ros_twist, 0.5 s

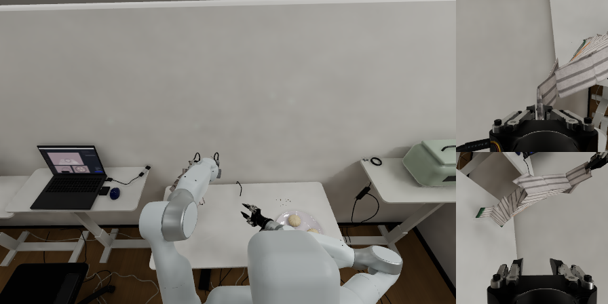R 501 7 333, 72 58 -37, 55 -15 82, 45. L 646 283 488, 60 42 -68, -79 15 -60, 12. Camera -82 76 1356, 70 0 -72, -2 -100 -2

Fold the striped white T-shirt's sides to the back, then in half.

right_twist: {linear: {x: -0.004, y: 0.002, z: 0.018}, angular: {x: 0.11, y: -0.03, z: -0.03}}
right_gripper: {position: 0.046}
left_twist: {linear: {x: 0.016, y: 0.007, z: 0.045}, angular: {x: 0.08, y: 0.37, z: 0.12}}
left_gripper: {position: 0.000}
